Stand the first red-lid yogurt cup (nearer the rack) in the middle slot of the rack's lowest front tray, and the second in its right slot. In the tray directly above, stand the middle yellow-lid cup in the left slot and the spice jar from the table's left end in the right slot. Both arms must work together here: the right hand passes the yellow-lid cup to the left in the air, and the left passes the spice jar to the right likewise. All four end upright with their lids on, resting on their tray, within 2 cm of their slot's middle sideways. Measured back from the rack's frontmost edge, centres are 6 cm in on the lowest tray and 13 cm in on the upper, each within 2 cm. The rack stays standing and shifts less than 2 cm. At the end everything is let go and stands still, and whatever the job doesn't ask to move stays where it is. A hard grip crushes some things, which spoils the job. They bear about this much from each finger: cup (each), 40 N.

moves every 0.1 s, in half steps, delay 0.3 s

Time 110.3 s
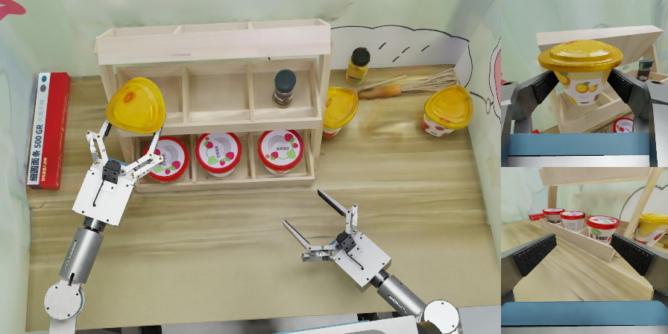C571 R527796332435524572574497567091e624748204 L455737363532495595594516469076e419760201

R506498492 L499512516
R506498492 L499512514
R509498491 L499518516
R508498493 L499516512
R508498493 L499516510496500500500
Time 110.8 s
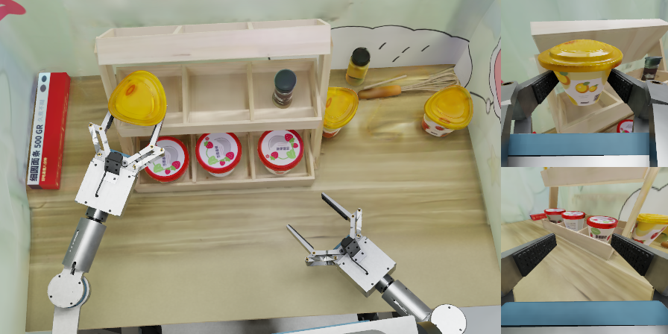C571 R529796330435524572574497567091e627746202 L455740368532495595594516469076e418761206

R509498491 L499520512
R506498492 L499516510498500504500
R506498492 L499514510490500499500
R506498492 L499516510488500501500e535502510
R506498494 L497516510492500505500e550502509
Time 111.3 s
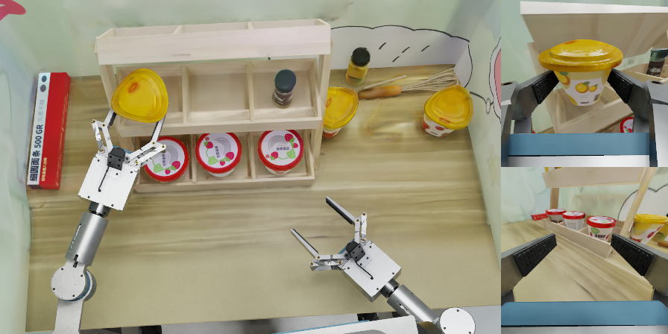C571 R531795327435524572574497567091e631745201 L455745371532497595594515469076e417761209

R506498494 L501512508490500499500
R504498494 L499512508490500499500
R504498496 L497512508490498501500
R504498496 L500510506490500499500
R504500496 L502508506490500499500
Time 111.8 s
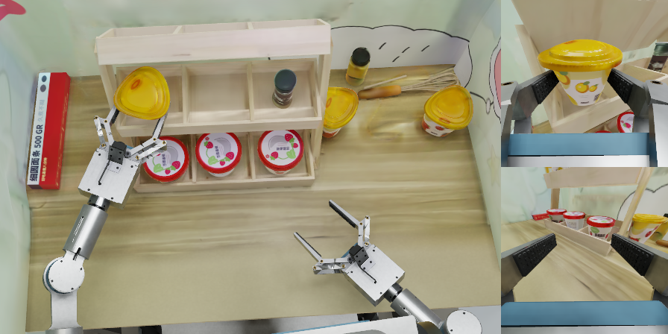C571 R532794325435524572574497567091e632743200 L455750373532507594594512467076e425762212

R504500496 L500506506492500501500
R504498496 L500506506494500502500
L498506504494500500500
L500504504494500500500
R502500498 L500504504
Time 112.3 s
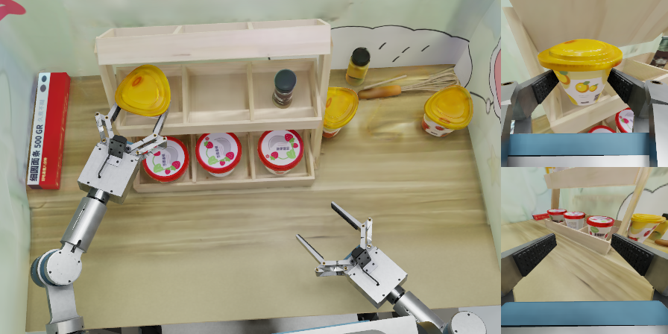C571 R533794324435524572574498567091e633742199 L455752375532515593594509466076e431761215

R502500498 L500504504496500500500
R502500498 L500504502
R502498498 L500502502496500500500
R502498496 L500504502
R502500496 L500504504496500500500
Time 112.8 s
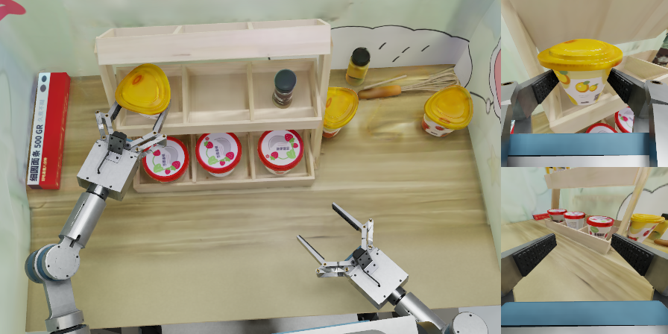C571 R534794324435524572574497567091e633742199 L455754376532519593594507466076e434761218

L500504504
R502500498 L500502504496500502500
R502498498 L500504502
R502498498 L500502502496500500500
R502500498e491496491 L500504502
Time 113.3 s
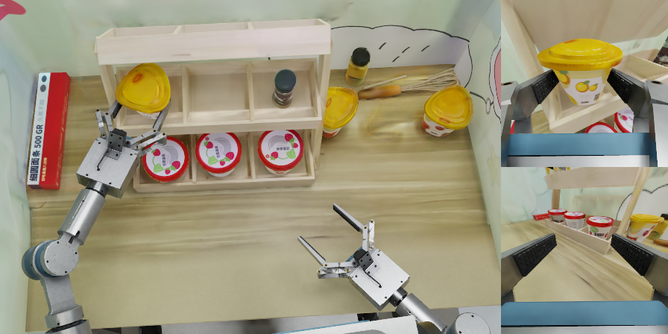C571 R534794323435524572574497567091e633741198 L455755377532523592594506466076e435761220

R502500496e491496491 L500504504496500500500
hold
hold
hold
hold
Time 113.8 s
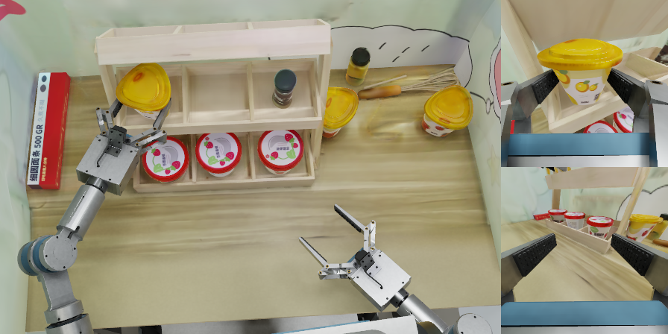C571 R534793323435524572574497567091e632740197 L455756377532526591594504466076e437761223

hold
L498500498500500500518
L496500498500500500518
L498498500500500500513
hold
hold
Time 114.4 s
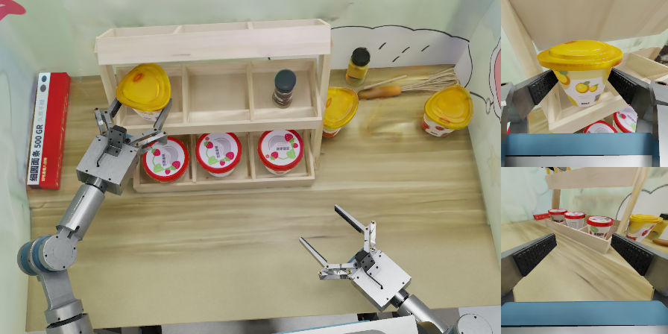C571 R535794323435524572574497567091e632740197 L455755377532526591594504466085e437761223

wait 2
L490494473e497500478
L473476418e484498429
L472466378e477492396
L484472399498504502500e481490415
L497492456e490494465
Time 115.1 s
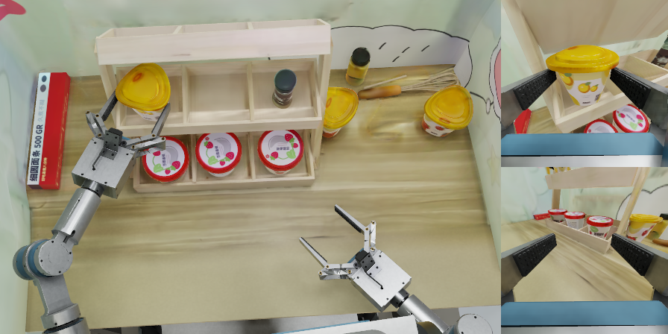C571 R535794323435524572574497567091e632740197 L453752373532525591594504466092e436761220

L501500492
hold
hold
hold
hold
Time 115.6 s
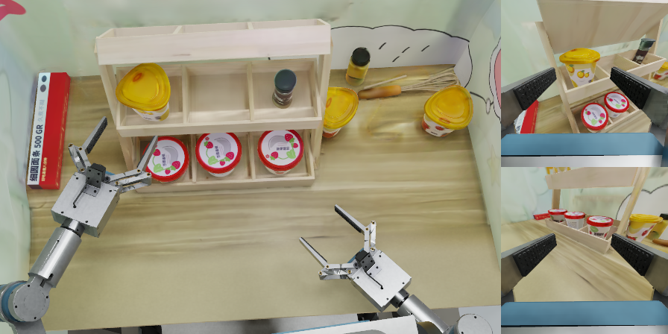C571 R535794323435524572574497567091e632740197 L450748357533526591593505464092e433759206

hold
hold
hold
hold
hold
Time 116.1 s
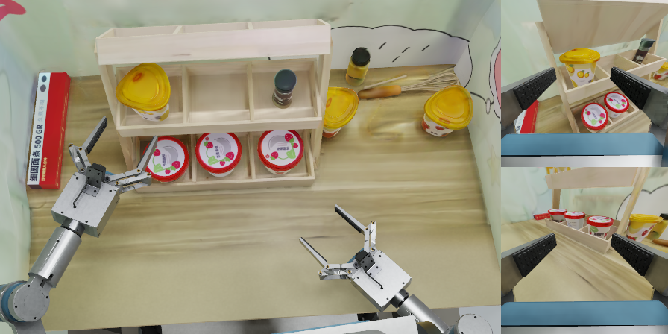C571 R535794323435524572574497567091e632740197 L450748357533526591593505465092e433759206

hold
hold
hold
hold
hold
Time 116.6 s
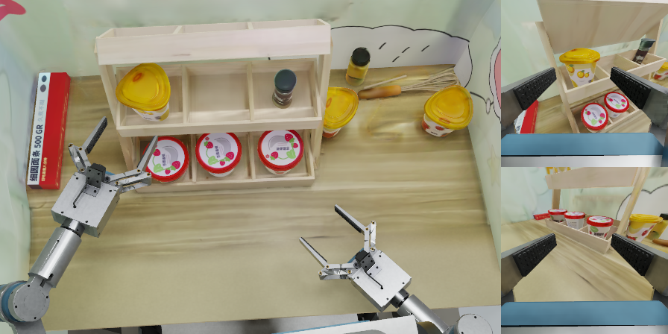C571 R535794323435524572574497567091e632740197 L450748357533526591593505465092e433759206

done
